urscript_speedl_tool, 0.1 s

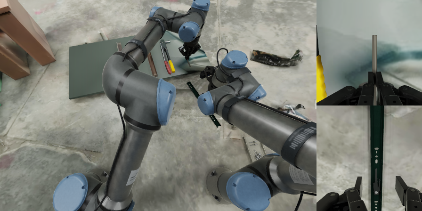R 277 680 347, 0 100 0, 89 0 45, 50. L 183 655 629, 0 100 0, 97 0 25, 6. Camera 754, 0 91 41, 100 0 0

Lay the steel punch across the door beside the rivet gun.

speedl(in_tool([-0.002, 0.001, 0.097, 0.00, 0.00, 0.00]), a=5) # right
rq_move(111) # right
speedl(in_tool([0.001, 0.001, 0.077, 0.00, 0.00, 0.00]), a=5) # left
rq_move(255) # left
